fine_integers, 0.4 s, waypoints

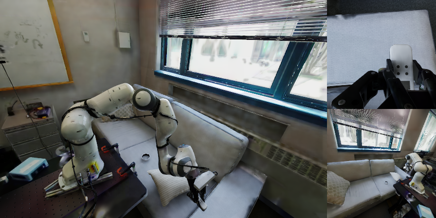R 412 -516 237, -2 -52 -85, -99 12 -5, 34. Camera -72 -671 1043, 62 65 -44, 74 -67 5
41240,-51584,23676,17778,-20411,5550,3438

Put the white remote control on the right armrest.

42218,-56485,16912,18728,-19337,5284,24
